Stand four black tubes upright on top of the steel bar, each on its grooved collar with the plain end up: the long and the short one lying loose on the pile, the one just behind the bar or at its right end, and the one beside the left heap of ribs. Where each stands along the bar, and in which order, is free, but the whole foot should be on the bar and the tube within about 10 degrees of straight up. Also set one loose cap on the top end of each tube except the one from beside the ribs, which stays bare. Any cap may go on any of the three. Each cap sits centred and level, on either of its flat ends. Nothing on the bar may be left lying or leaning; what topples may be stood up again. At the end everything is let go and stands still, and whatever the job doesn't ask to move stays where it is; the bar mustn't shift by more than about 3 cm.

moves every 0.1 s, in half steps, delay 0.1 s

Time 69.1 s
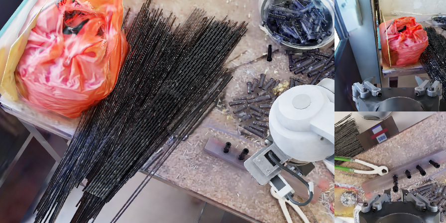C566 R558688303516598514436500577021e601572237 L382658299543558569586498449090e364626158

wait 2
R500496500
R500492500
R502474500
R504456499
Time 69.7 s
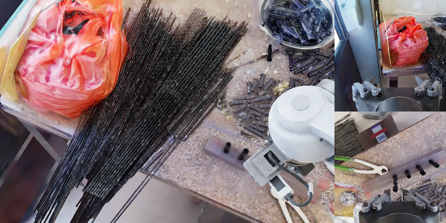C566 R559687303516598513436500577022e601570235 L382658299543558569586498449090e364626158

R511440502e499468469
R518432500e499462463
R531440499
R536450497
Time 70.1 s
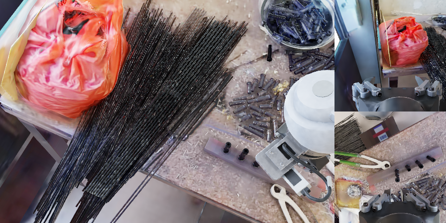C566 R561676303516598514436500576022e601566230 L382658299543558569586498449090e364626158

R528470497
R517484502e492478485
R508494500e489480497
R507494502
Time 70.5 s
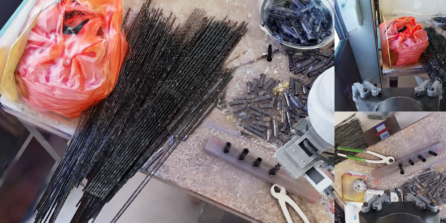C566 R565671302516598514436500577022e602564225 L382658299543558569586498449090e364626158

R502496501
R500496502
R500498502
hold
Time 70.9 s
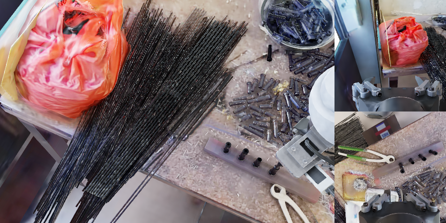C566 R565671302516598514436500577022e602563225 L382658299543558569586498449090e364626158

hold
hold
hold
hold
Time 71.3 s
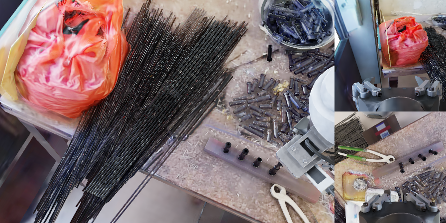C566 R566671302516598514436499577022e602563225 L382658299543558569586498449090e364626158

hold
hold
hold
hold
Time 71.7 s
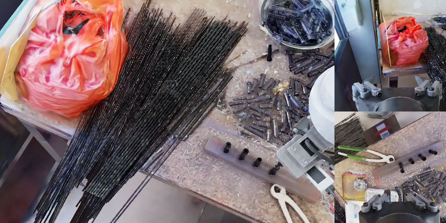C566 R566671302516598514436499577022e602563225 L382658299543558569586498449090e364626158

done
